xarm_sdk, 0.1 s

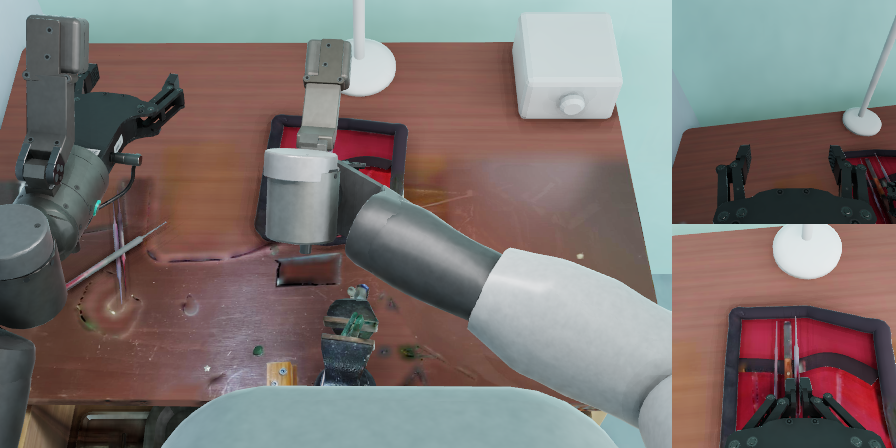R 588 54 42, 67 -4 -75, -7 -100 0, 5. L 570 233 206, 95 -12 -29, -14 -99 -2, 72. Camera -1 4 857, 53 4 -84, 3 -100 -3
right.set_servo_cartesian([588.1, 53.7, 42.4, 180.0, -41.8, -3.7])
right.set_gripper_position(56)
left.set_servo_cartesian([570.0, 233.0, 205.9, -175.1, -73.3, -12.6])
left.set_gripper_position(850)

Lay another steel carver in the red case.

right.set_servo_cartesian([590.4, 53.4, 34.1, 180.0, -41.9, -3.9])
right.set_gripper_position(0)
left.set_servo_cartesian([570.1, 232.9, 206.1, -175.0, -73.3, -12.7])
